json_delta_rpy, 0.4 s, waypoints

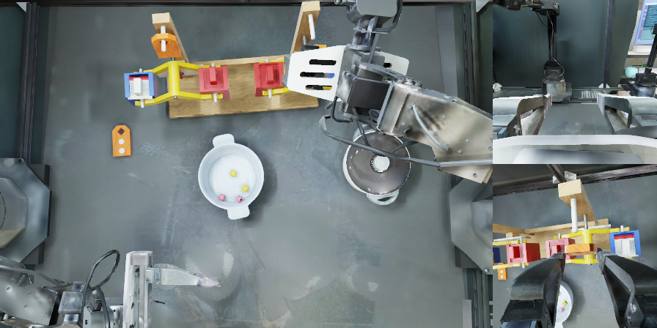R 216 -98 251, 54 23 -81, 3 -97 -25, 33. L -125 44 248, 1 -100 -1, -100 -1 0, 54. Camera -2 -9 857, 12 1 -99, 1 -100 -1

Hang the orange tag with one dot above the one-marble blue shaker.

{"right": {"position": {"x": 4.2, "y": 4.8, "z": 2.6}, "rotation": {"roll": 0.7, "pitch": -0.2, "yaw": 0.4}, "grip": 0.00}, "left": {"position": {"x": 0.1, "y": -0.2, "z": 0.3}, "grip": 0.91}}
